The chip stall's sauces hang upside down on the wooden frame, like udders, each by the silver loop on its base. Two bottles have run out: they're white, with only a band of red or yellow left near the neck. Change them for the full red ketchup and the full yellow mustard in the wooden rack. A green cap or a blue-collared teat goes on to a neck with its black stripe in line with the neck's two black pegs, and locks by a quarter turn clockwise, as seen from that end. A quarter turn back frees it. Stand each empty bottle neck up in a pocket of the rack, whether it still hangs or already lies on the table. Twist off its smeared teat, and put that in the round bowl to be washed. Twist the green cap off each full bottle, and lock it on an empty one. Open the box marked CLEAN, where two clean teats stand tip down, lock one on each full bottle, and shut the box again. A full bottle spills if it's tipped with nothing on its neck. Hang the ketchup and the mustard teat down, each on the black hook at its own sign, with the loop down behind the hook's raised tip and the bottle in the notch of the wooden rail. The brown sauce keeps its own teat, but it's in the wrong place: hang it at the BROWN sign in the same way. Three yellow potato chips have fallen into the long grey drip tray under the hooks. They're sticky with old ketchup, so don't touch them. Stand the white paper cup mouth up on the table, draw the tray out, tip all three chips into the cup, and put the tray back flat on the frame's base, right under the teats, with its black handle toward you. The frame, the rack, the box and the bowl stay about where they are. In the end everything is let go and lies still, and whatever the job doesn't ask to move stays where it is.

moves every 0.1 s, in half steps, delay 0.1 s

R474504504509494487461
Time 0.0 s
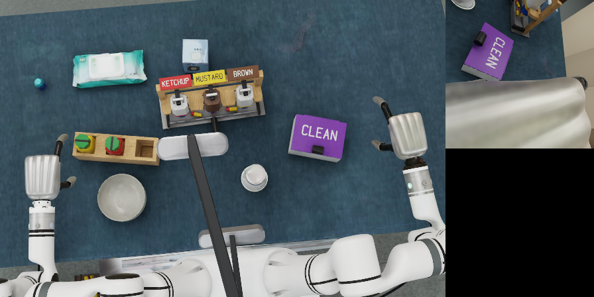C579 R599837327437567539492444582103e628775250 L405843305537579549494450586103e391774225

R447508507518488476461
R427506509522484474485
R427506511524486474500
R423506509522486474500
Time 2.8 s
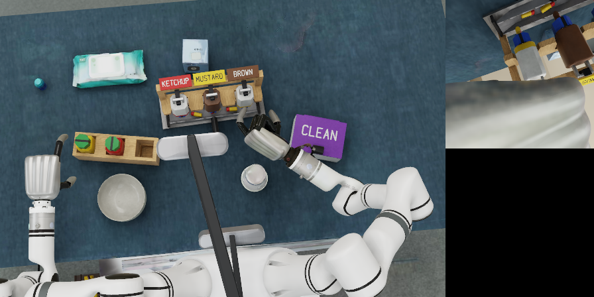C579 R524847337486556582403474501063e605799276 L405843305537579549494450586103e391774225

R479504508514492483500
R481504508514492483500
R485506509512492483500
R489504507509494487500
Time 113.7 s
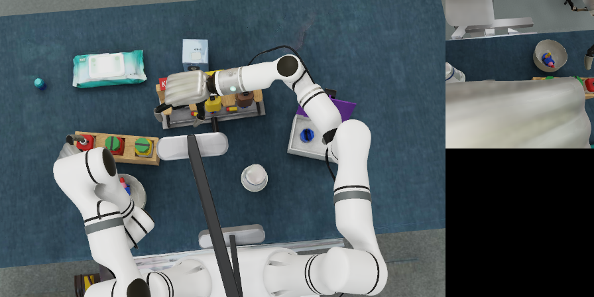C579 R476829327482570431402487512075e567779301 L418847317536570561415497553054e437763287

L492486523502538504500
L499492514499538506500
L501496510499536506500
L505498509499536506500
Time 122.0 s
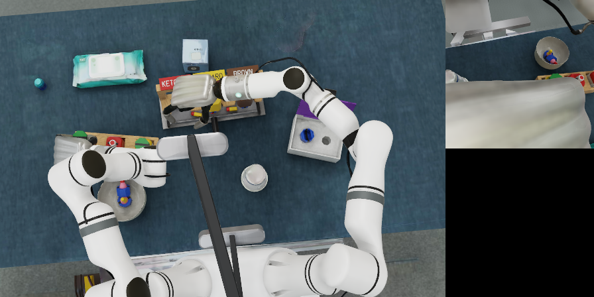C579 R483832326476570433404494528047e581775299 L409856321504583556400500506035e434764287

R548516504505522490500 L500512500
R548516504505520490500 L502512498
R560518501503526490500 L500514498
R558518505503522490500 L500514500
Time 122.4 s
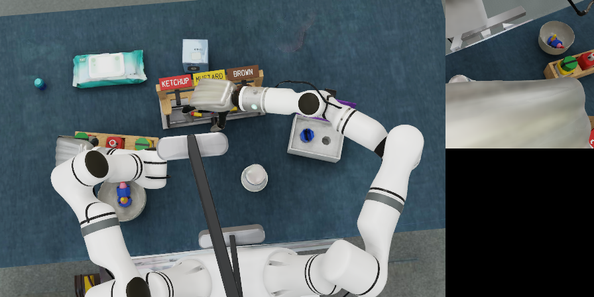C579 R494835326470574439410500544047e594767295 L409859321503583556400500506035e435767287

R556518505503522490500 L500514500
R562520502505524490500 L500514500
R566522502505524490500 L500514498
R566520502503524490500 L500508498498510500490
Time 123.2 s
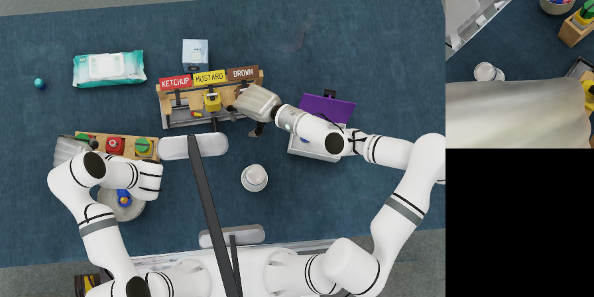C579 R517843326462580453429507570047e604753288 L409861322510583556402500519034e432767286

R556520501503518494500 L504506498498520498490
R574528501503524492500e516488483 L502506498500524500490
R548516502502516496500 L502504498500516498490
R546518502504514496500 L504504498498516498490e479500490
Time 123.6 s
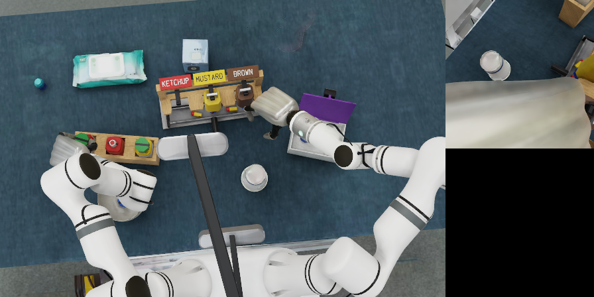C579 R528847326460582459438508578047e607753285 L409861322518582554405499532034e429766285

R558522501504518496500 L504506498498522498490
R570530498503522494500 L502504498498524500490
R544520500502516496500 L504504498498516498490
R542522500504516498500 L504504498500516498490
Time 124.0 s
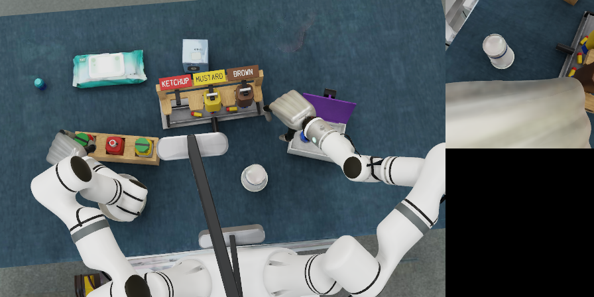C579 R539851327457584467449507585047e611755281 L409861322525583550410500544034e426766283

R554528499504520498500 L504504498500522498490
R570536498502524496500 L504504498498524500490
R542520500502514498500 L504504498498516500490
R536524497504516498500 L504504498498516498490
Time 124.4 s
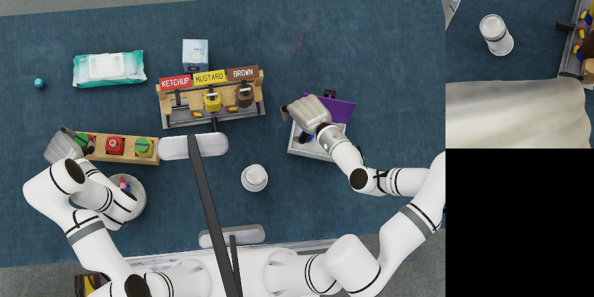C579 R550856327455586475460506591047e615760278 L409861322531583547417499556034e423765281

R540528500506520499500 L504504498500520498490
R543532496502520500500 L504504498500518498490
R534522499502516500500 L504504496498516498490
R522514500502510500500 L504504496498510498490
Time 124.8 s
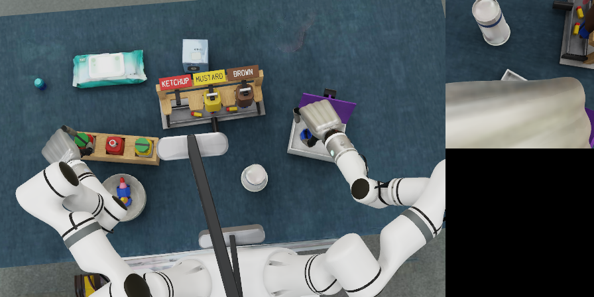C579 R557861327452586483472503596047e617766275 L409861322537583543425500566034e420764280

R514514499502510500500 L504504498498510498490
R512516501502512500500 L504504498498512500490
R512518499502512500500 L504504498498512500490
R510516499502510500500 L502504498500510498490
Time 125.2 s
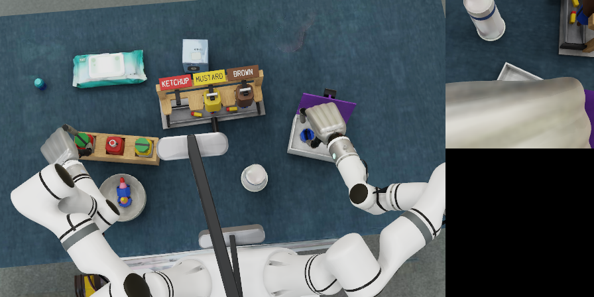C579 R559864327451586488479501598047e618771274 L409861322539583539430500571034e418763278

R510514499502510500500 L502504498500508498490
R510514499502510500500 L504504498498508500490
R510514499502510500500 L504504498498510500490
R508512499500508500500 L504504498498508498490
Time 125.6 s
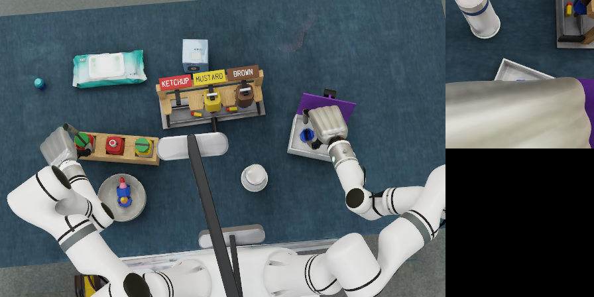C579 R561867327450586493486500599047e618775273 L409861322542583537434499575034e416763277

R504506500 L502504496498520498490
L502504496500532498490
L502504496500538500490
L502504498498538500490
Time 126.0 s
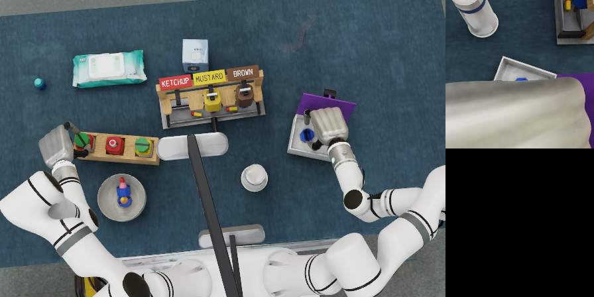C579 R561868327450586493487500599047e618777273 L409861322548583529450499586034e413762274

L502504496498538500490
L502506496498538502490
L502506496498538502490
L503506494498538500490e480502478
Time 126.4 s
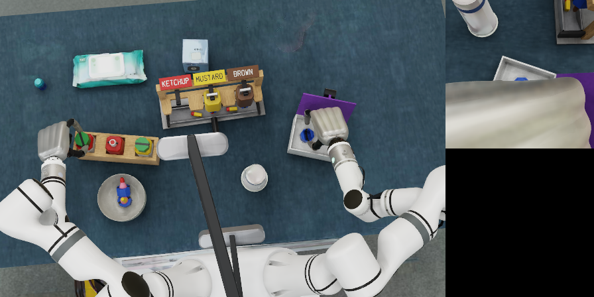C579 R562868327450586493487500599047e618777273 L409861322554583515474499597034e409761270

L503506492498538500490e482508480
L503506494498538502490
L502506496498540502490
L504504496498540502490
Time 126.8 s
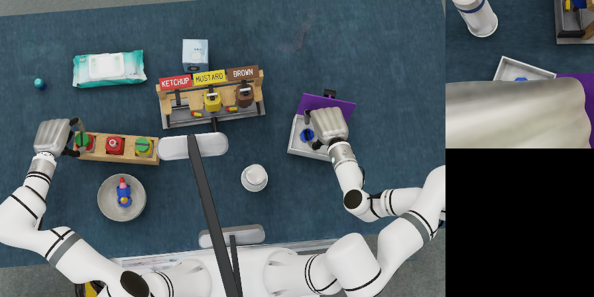C579 R562868327450586493487500599047e618777273 L409861322557582500501500600034e406764267

L505506494500524502490
L504504496500506500490
L504504498
L502504498
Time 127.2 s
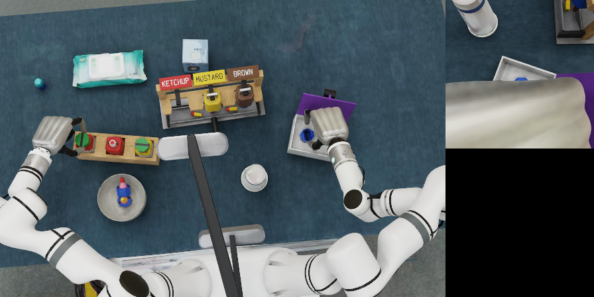C579 R562868327450586493487500599047e618778273 L409861322556583494511500599034e406766267

L502504498
L502504498
L502504498
L502504498
L502504498
L502504498
L502504498
L502504498
L502504498
R502524500 L502504498498502500530
R502550500 L502504498498500500530
R501552494 L502490498500500500521
R499538494 L502472500502500500506
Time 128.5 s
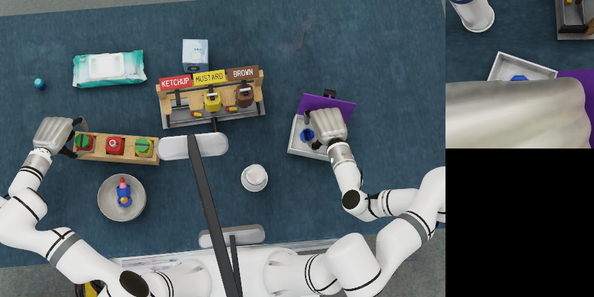C579 R562874328450587494488500599047e617782273 L409862321556583493511501599053e406764267

R498522496 L500448504
R498514496 L500436504
R500506496500500500460 L504444504507496487500
R500504496500500500460 L508460501513492471500
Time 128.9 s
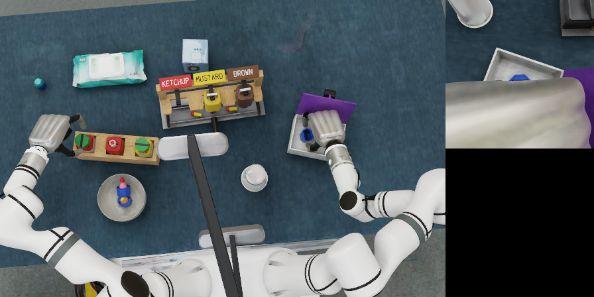C579 R562877328450587494487500599036e616785272 L410851322559581496509499600053e405760266

R500502496500500500469 L517474491515488465500
R502502496500500500469 L527474490517488465500
R502502496500500500469 L537472487515488463500
L541472486515488463500
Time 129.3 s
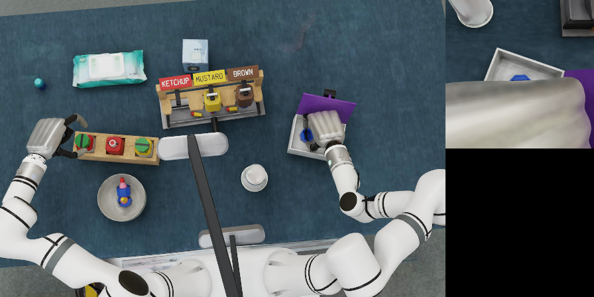C579 R562877327450587494487499599036e616785272 L415846319577563508500487599053e402765261

R500492498 L549472486515488463500
R500480498 L554472485517488463500
R502460500 L558474485517488463500
R502446500 L560476483515486463500
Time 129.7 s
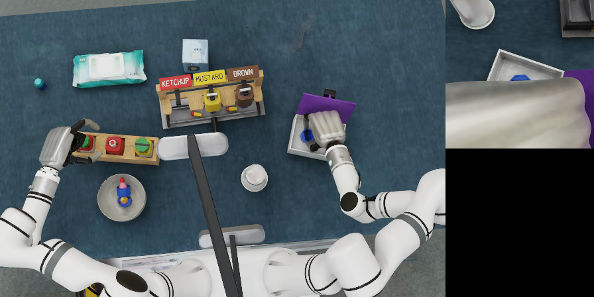C579 R562873327450587494487500599036e617782272 L426841316589540521487478597053e400773257

R502440502 L562476484515486463500
R500440502 L562476485515488463500
R492450499491500513490e517446486 L559476487515488463500
R484462499482500526490e520442478 L559478487515486465500
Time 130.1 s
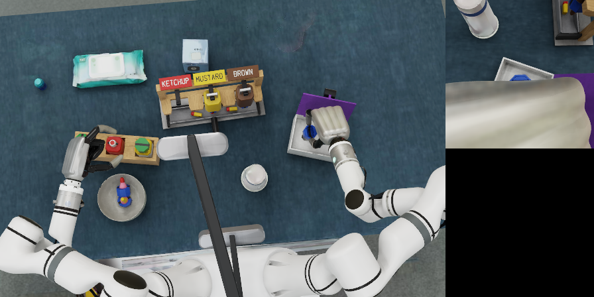C579 R561862327447585492487501599036e619772272 L439837313594513531473474593053e401785253

R472468495477502530490 L557482489515486463500e519576472
R460468494479500528490 L555482491515488463500e527578470
R442466495479500528490 L547486496515488465500
R438468494480500526490 L540488500515488467500
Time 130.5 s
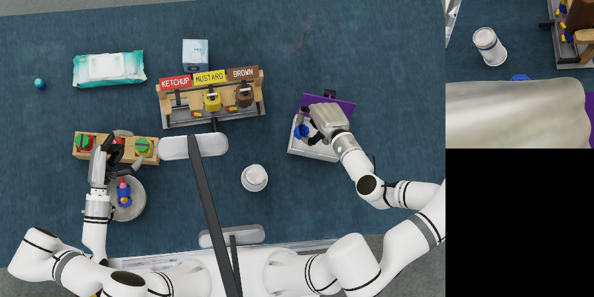C579 R553856326430569481487515598036e620763271 L451834311591486539458474587053e405799249

R454478496488498517490 L524492500510490479500
R456480496489500515490 L516492501510492481500
R442478497484502521490 L514492505512490477500
R440476497486500521490 L518496506510490477500e534544475
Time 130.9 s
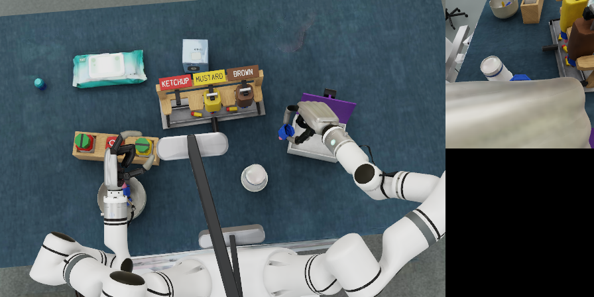C579 R541851325421556474485523596036e618760275 L456833312585468542449475582053e412809246

R440478495488500519490 L508496503505494486500e514524477
R434478494486500521490e469484535
R428476493484500521490e464482541 L496498500
R434482492489496515490
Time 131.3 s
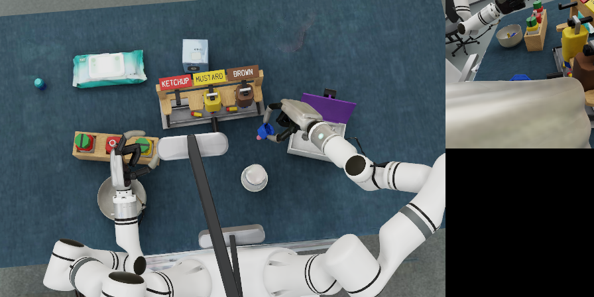C579 R528846325414541470482529594035e613759280 L457832312581462544446477581053e415813244

R430480494486500519490
R428480492484500521490e465498533
R428480493484502521490e461496535
R431484490489498515490
